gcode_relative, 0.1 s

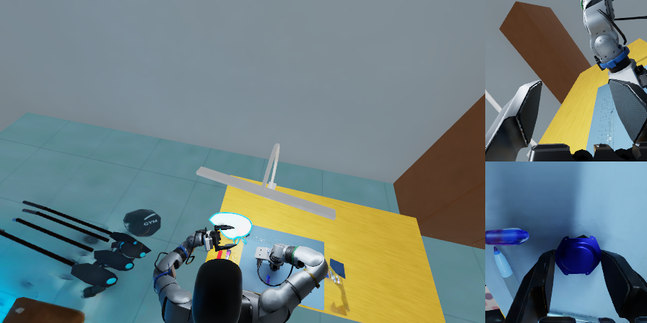R 198 -195 26, -2 -1 -100, 96 -26 -1, 42. L 258 -10 198, 0 -96 27, -79 -16 -59, 63. Camera -56 -37 1079, 62 -1 -78, 1 -100 2

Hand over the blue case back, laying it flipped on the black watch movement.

T1 G91 G1 X-0.3 Y-0.1 Z-0.9 A0.0 B0.0 C0.0 S0.0
T2 G91 G1 X0.0 Y0.0 Z0.0 A0.0 B0.0 C0.0 S63.6
